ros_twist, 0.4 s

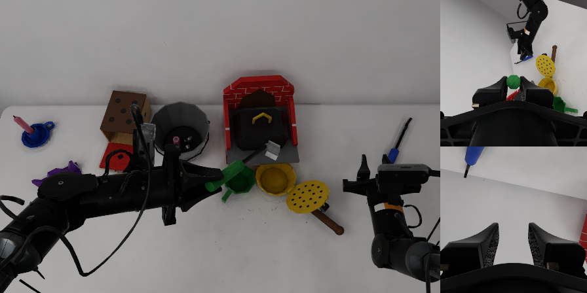R 430 -343 111, 93 -17 -33, 9 97 -23, 36. L 325 10 277, 24 -93 -29, -53 13 -84, 19. Camera 143 -3 776, 44 0 -90, 0 -100 0

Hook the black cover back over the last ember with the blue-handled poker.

right_twist: {linear: {x: 0.039, y: -0.099, z: -0.075}, angular: {x: 0.28, y: -0.07, z: -0.55}}
right_gripper: {position: 0.036}
left_twist: {linear: {x: 0.000, y: 0.000, z: 0.000}, angular: {x: 0.00, y: 0.00, z: 0.00}}
left_gripper: {position: 0.000}
